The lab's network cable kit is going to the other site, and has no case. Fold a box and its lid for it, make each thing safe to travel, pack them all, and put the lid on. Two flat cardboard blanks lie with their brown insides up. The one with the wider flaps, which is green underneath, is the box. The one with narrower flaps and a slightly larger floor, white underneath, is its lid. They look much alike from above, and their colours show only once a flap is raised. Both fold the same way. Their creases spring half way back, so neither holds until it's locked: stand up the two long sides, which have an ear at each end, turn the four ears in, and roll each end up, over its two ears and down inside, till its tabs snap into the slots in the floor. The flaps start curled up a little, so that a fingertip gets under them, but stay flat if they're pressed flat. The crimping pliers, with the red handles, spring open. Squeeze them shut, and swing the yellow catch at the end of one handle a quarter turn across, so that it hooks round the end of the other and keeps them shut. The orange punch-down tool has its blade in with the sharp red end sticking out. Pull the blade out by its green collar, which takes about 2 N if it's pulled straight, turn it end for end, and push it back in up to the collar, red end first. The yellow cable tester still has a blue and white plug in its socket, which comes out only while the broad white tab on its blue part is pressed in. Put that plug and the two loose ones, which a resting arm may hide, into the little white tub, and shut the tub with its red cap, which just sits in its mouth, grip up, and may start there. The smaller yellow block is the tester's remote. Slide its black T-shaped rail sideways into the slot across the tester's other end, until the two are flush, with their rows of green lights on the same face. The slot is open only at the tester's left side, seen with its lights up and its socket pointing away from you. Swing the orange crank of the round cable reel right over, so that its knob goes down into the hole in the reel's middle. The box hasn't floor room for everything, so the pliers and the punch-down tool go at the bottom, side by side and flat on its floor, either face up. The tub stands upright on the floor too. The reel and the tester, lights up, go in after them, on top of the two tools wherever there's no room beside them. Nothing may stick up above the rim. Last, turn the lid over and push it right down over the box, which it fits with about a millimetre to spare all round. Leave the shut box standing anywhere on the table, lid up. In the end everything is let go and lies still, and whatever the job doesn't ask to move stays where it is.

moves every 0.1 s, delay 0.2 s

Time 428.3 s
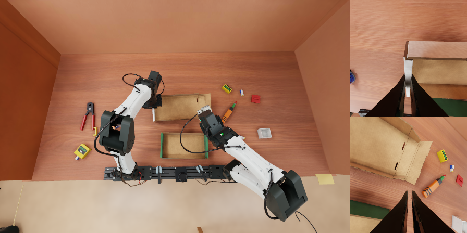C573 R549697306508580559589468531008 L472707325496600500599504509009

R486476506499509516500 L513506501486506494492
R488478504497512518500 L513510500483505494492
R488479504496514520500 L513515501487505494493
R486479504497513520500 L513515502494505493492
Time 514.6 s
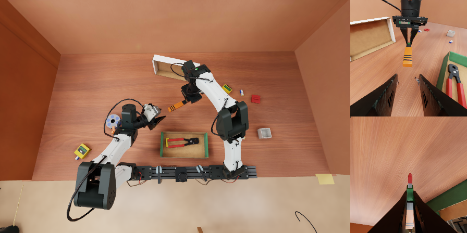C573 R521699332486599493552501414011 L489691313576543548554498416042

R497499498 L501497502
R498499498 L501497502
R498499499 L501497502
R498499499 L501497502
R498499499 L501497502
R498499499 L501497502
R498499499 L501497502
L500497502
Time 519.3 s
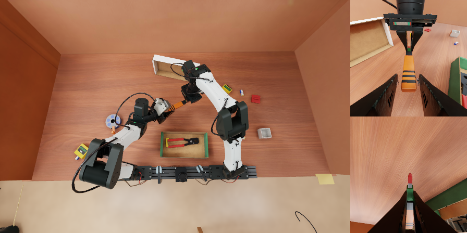C573 R520699332485599492551501414011 L501694321577544547552500415042

L497508499499499500488
L495516499497498501488
L495514500497499501494
L497510502
L498505502
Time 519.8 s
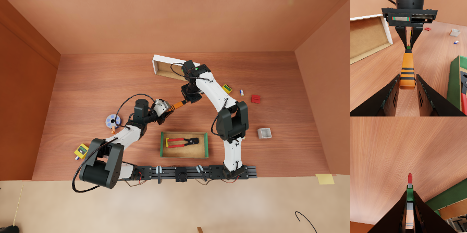C573 R520699332485599492551501414011 L500697320576545546553498415031

L498504502
L498504502500499500470
L498504502500499500470
L498505502500499500475
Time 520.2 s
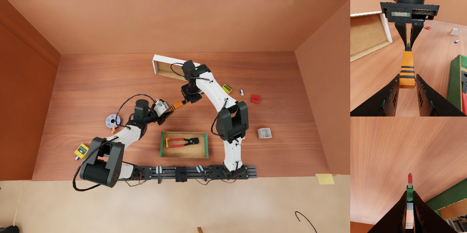C573 R520699332485599492551501414011 L500697320576545546553498415028

L498505502499500500475
L498504502499500500475
L500498503501500500490
L502493503503501499490
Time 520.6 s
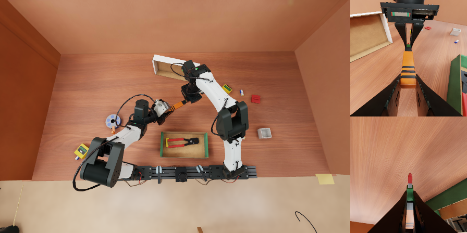C573 R520699332485599492551501414011 L500697320576545546553498415026

R502501501500499500490 L501493503
R504502501499498502490 L501493503
R507503503 L501493503
R510504505 L500493504
R515504508 L500493504
R517504510 L500493504
R518505510 L501493503
R518505509 L501493503
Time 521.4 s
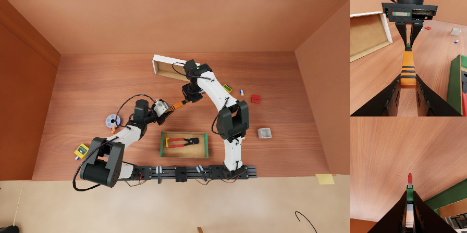C573 R521699333482598490552501415011 L500697320576545546553498415026

R516504509502499498490 L501493503
R514503507506477499490 L500493504
R510502505510455501490 L500494504
R506502504513436504490 L501494504
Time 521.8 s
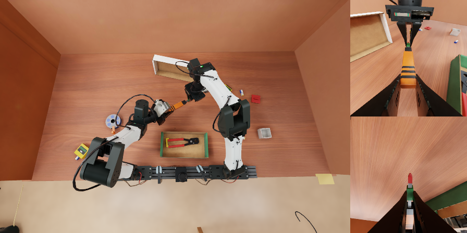C573 R525700335482598490553501415011 L500697320577545546553498415026

R506503502514427504490 L500494504
R507505501515423504490 L498495506
R506505500515421504490 L498495506
R506504500515420505490 L498494505
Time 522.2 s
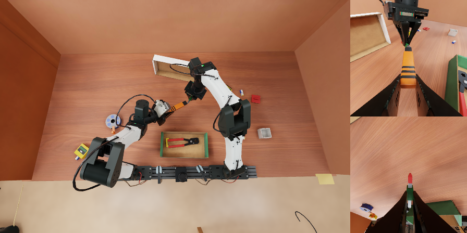C573 R525700336482598492589513457011 L501696319578544545551497414026

R506504500515419505490 L499494505
R506504500515419505490 L499494505
R505504500515419505490 L499494505
R505504500515419505490 L499494505
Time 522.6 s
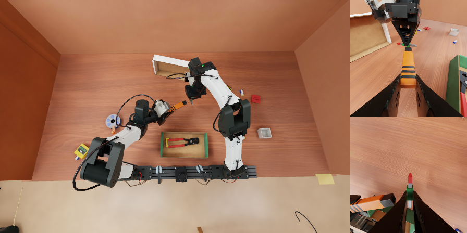C573 R525700336481598492593520532011 L501697319577545545552498414026

R505504500515420505490 L499494505
R505504500515419505490 L499494505
R504504499514419505490 L499494504
R504503499514419505490 L499495504
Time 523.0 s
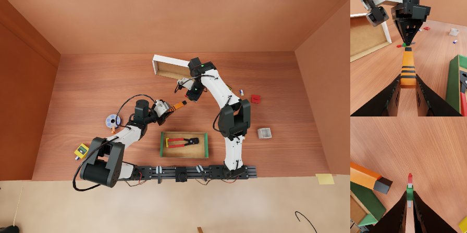C573 R526700336482598492542515589011 L501697319577545545552498414026

R503503500514419506490 L499495504
R504502499509441508490 L499495504
R504500497503463510490 L499495504
R506501498499482507490 L499495505
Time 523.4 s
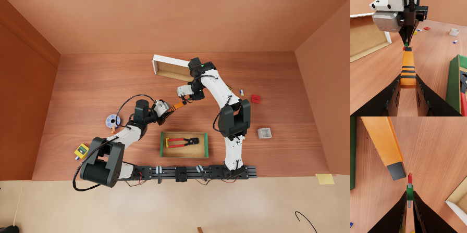C573 R526700337482598492469502595011 L501696319577544545552498414026

R505502500499492504490 L499496505
R502502502500496502490 L500495504
R500501501500497502490 L500495504
L500496503
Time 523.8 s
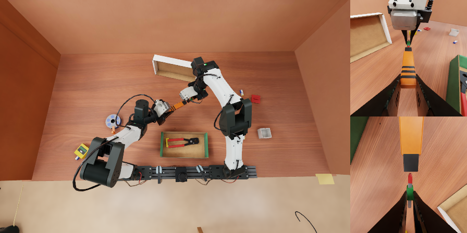C573 R528700336480597489450500587011 L501696320577544546552498415026

L500496503
L500496503
L500496503
L500496503
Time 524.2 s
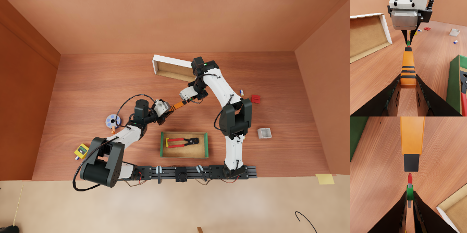C573 R528700337480597489449499586011 L501696320577544546552498415026

L500496503
L500496503
L500496503
L500496503
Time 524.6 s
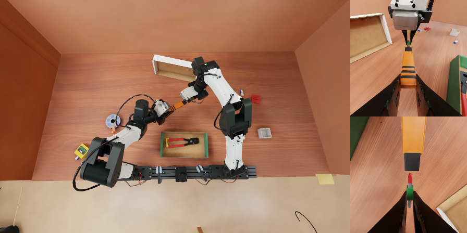C573 R528700337478597488448499585011 L501696320577544546552498415026

L500496503
L500496503
R499497500 L500496502
R498494500 L500497502
R499496501 L500498501
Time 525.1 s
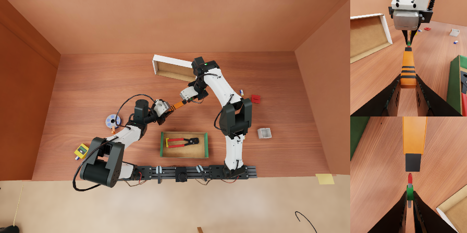C573 R528700337478597488448499585011 L500696320577544546552499415026

R500500502
hold
hold
hold
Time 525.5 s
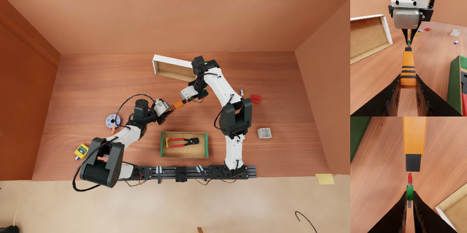C573 R528699337478597488448499585011 L500696320577544547552499415026

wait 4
R498497501
R497495501
R498496501
R500499501
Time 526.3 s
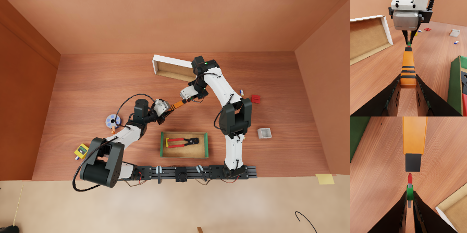C573 R528699338478597488448498585011 L500695320577543547552499415026

hold
hold
hold
hold
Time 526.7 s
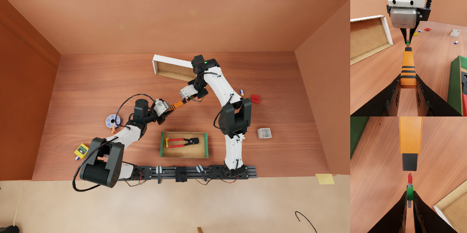C573 R527699338478597489448498585011 L500695320577543547552499415026

hold
hold
hold
R494497496
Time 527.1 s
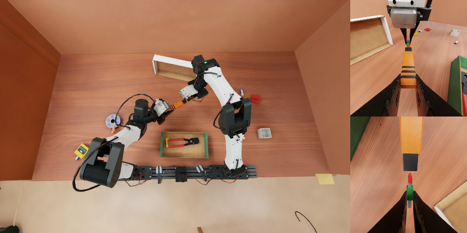C573 R527699338478597488448499585011 L500695320577543547552499415026

R488494492500499499490
R487493490
R487492489
R487493488
R488494487
R485492485501500500490
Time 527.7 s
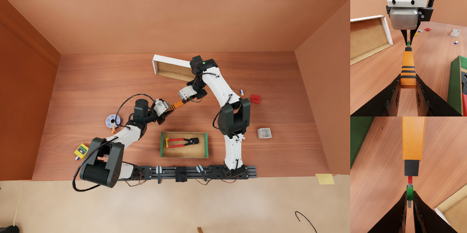C573 R525699336479597487448500585011 L500695320577543547552499415026

R480491483
R480491484
R477491482
R479491482500499503490
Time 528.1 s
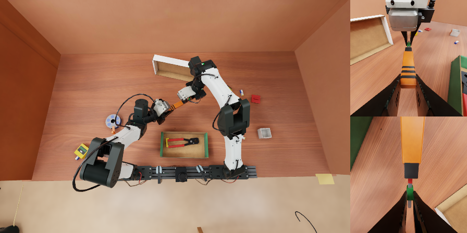C573 R524698335480597488449500586011 L500695320577544547552499415026

R480491482
R483491483
R488493488
R491494492
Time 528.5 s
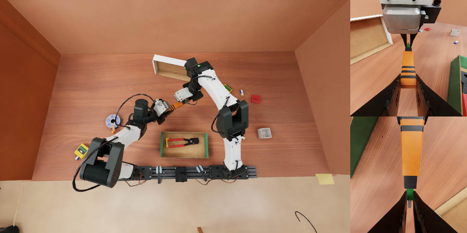C573 R521698333480597488449500586011 L500695320577544546552499415026

R492495495499499501490
R493496497
R492496497
R492499496
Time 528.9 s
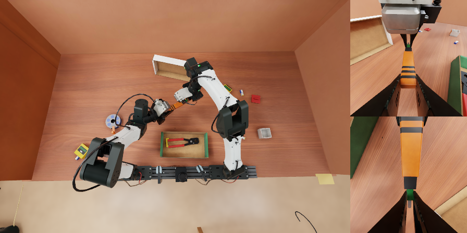C573 R521697334480597489449499586011 L500695320577543547552500415026

R492499496 L501502499
R492499496
R492499496
R492499496 L499502500
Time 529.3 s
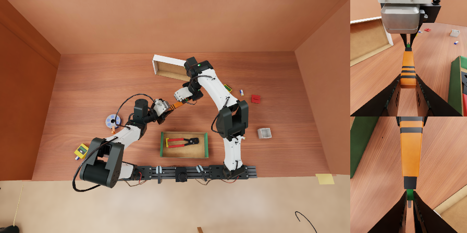C573 R521697334480597488449500586011 L500695321577543547552500415026

R492499496
R492499496
R492499496
R492499496
R492499496
R493499496
R493499496
R493500496
R493499496
R493499496
R493500496
R493499496
R493499496
R493499496
R493499496
R497500498500500501490 L500501500499500500519
R500500500 L500501500499500500520
L500500500499500500516
R508501504 L500502499
R513501506502502496490 L488497492
R513502507502502496490 L475491485
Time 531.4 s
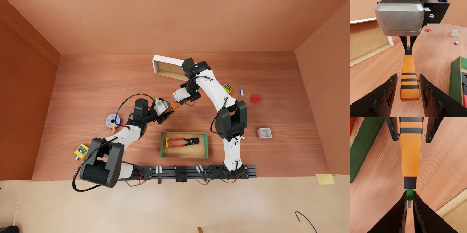C573 R517696332477596486447499585011 L500695321577543547552500415044

R513502507502502496490 L467484480
R514502507502502496490 L476488480503503500500
R514502507502502496490 L481489483502504500500
R514502507502502496490 L480487488502504500500
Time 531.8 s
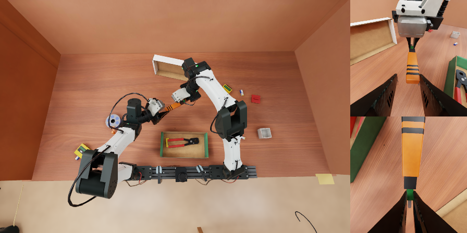C573 R517696332477596486447499585011 L492689319575543549555499417044

R513502507502502496490 L477477495504504500500
R514502507502502496490 L478467501508504500500
R523496496502505495490 L489478500507505500500
R532490486502508494490 L498494495504505500500
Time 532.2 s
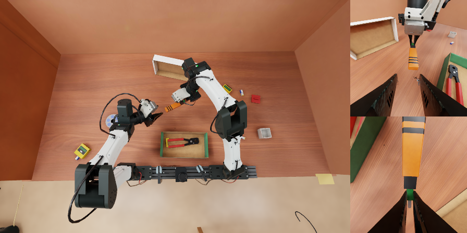C573 R517696332477596486447499585011 L483685316575546548556496417044

R532487486503508494490 L503505492501504499500
R523482486507508495490 L502505494500503499500
R516486482507509495490 L502505494
R513492472505510494490 L502505494
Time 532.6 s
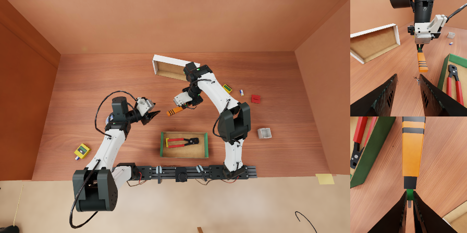C573 R521696325478596485450502587011 L483682317576544548554500416044

R508494469504510494490 L501506494
R507493464505511494490 L501506494
R508494463505513494490 L501506494
R510494462505514493490 L501506494
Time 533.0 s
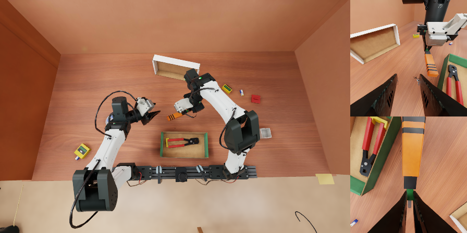C573 R521695316480597487456503590011 L483682317576544548554500416044

R511495476505512494490 L501506494
R511496476505512494490 L501506495
R511498473505513494490 L500507495
R510498464505514494490 L500505497
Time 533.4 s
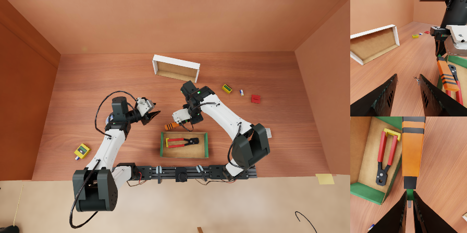C573 R521694302481598490465503594011 L483682316577543547552500415044

R510496478506512495490 L500505498
R510497479505513495490 L499504498
R510499475505514494490 L499504498
R509500465505514494490 L499504498
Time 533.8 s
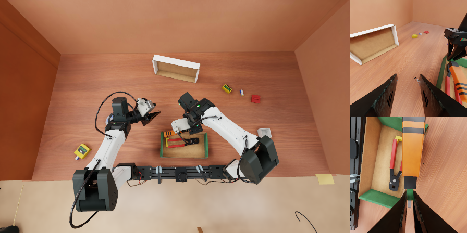C573 R520694290483598491473504596011 L483682316577543547552500415044

R509498480506512495490 L500504498
R509500482506514495490 L500505498
R509504479506515495490 L500504498
R509505473506514495490 L500503499
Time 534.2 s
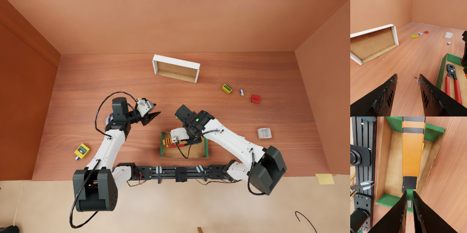C573 R520694280486599492479505598011 L483682315577543547552500415044

R508503483507513496490 L500503499
R507506491507513497490 L500503499
R507510496507512497490 L500503499
R507511496506510497490 L500503499
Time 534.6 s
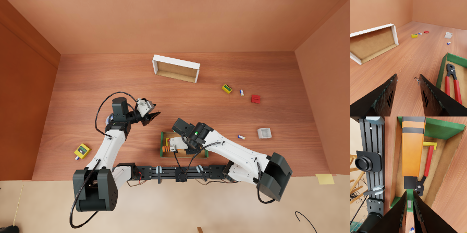C573 R519695269488599494488505599011 L483682315577543547552499415044

R507510499506509497490 L500503499
R507507501506508497490 L500502499
R507506503506507498490
R507506503507506498490
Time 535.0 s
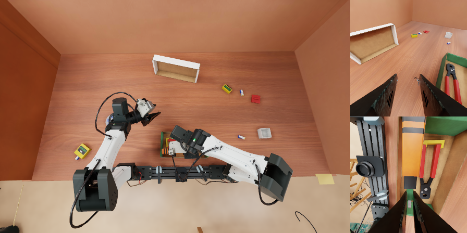C573 R519698265490599494494505600011 L483683315577544547552499415044

R507507503507505498490
R506506503507505498490
R506504506507505499490
R507502508506504499490
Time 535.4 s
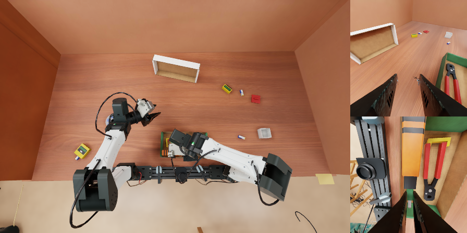C573 R519700262491599495497505600011 L483683315577544546552499415044

R508501509506503499490
R508501510506503499490
R508501510506503499490
R508501510506502499490
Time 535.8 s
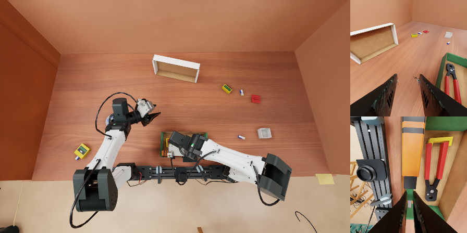C573 R518701262491599495499505600011 L483683315577544546552499415044

R508501510506502499490
R508501510506502499490
R508501510506502499490
R508501510506502499490
R508501510506502499490
R506500509506502499490
R504499507505501499490
R502500504503501500490
R502500503
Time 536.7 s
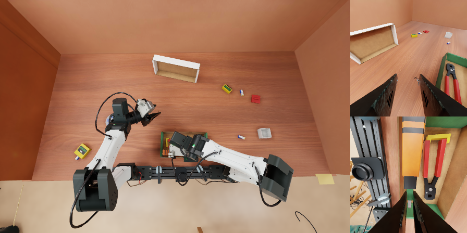C573 R520701263492600499499501600011 L483683315577544546552499415044

R501500502
R501500502
R501500502
R501500502
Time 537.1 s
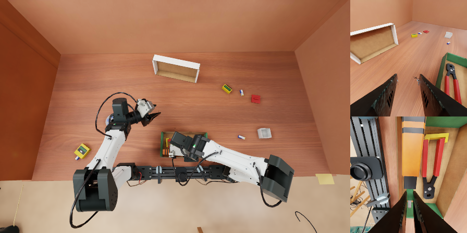C573 R520701263491600500499500600011 L483683315577544546552499415044

R501500502
R501500502
hold
R500510502499501499490
R500521503498501498490
R502527502497501497490
R505530500497501496490
R505527499498500497490
R504523499498500497490
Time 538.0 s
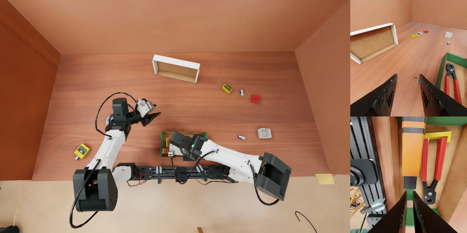C573 R519707264491600500500500600011 L483683315577544546552499415044

R504520499498500497490
R504517499
R504515499
R504513499
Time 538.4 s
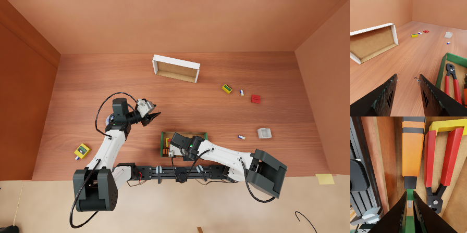C573 R519714264491600500500500600011 L483683315577544546552499415044

R504511499
R502505500500500499490
R500500500501499501490
hold
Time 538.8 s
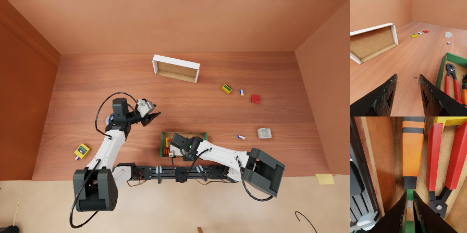C573 R520716264491600500500500600011 L483683315577544546552499415044

hold
hold
hold
R500500500500500500514
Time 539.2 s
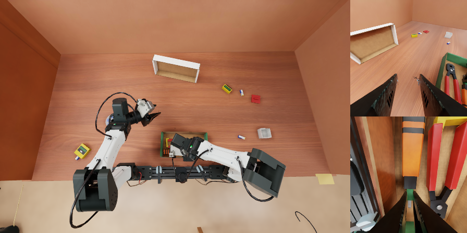C573 R520716264491600500500500600011 L483683315577544546552499415044

R500500500500500500509
R500500500500500500507
hold
hold
hold
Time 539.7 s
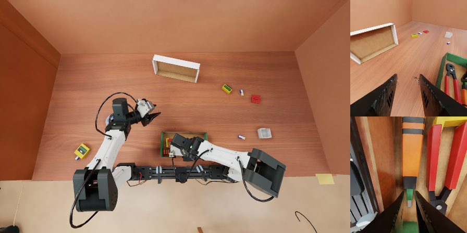C573 R519716264490600501500499600021 L483683315577544546552499415044

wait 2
R498488501
R497476502500500501500
R493464504
R486458508502500505500
R495451509502503505500
R506447509501507503500
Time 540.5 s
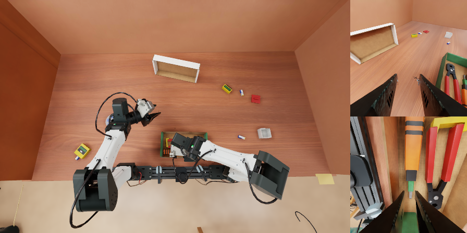C573 R520707264491600500500500600021 L483683315577544546552499415044

R519463510501511502506
R526483510500514501506
R536499506498515498500
R531505501497512497500
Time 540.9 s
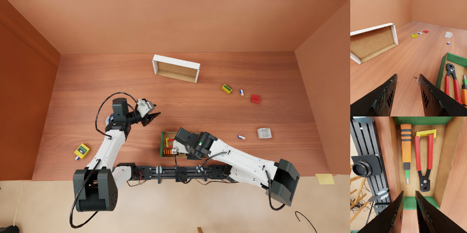C573 R524696266489599502508499600024 L483683315577544546552499415044

R533504502497512497506
R536502505497514498506
R536502505498513499500
R536501505498513499506
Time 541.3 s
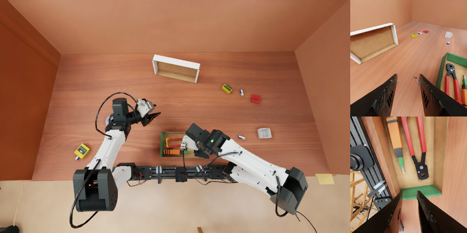C573 R535696268491600502523500597030 L483683315577544546552499415044

R539502504497513499506
R535502503497512499500
R535501503497511500505
R537501504497512500505
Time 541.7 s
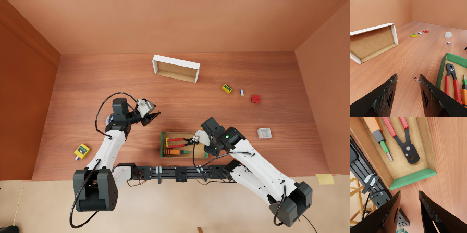C573 R548696272493600504542500591036 L483683315577544546552499415044

R533501503497510500500
R532500505497509500506
R534499508497510500506
R534498510497510501500
